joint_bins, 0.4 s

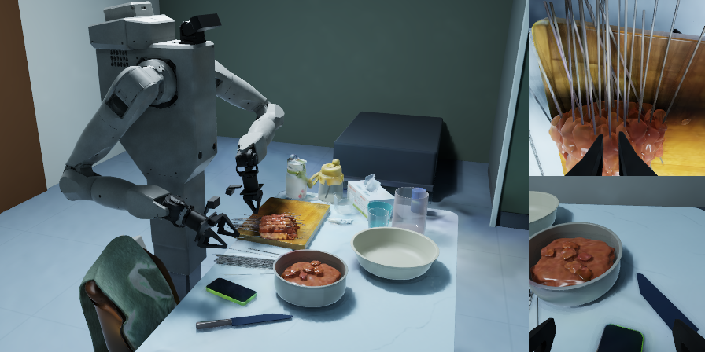R joints 41 -5 -18 129 -10 -20 11, 381 -349 189, 94 -1 -34, -1 -100 2, 89. L joints 41 47 -90 -126 -59 -2 82, 301 73 100, 17 1 -98, -8 100 0, 12. Camera 976 -1648 915, -33 88 -34, 94 35 0

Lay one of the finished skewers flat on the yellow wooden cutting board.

128 128 128 128 128 128 128 252 127 128 127 131 126 127 125 33
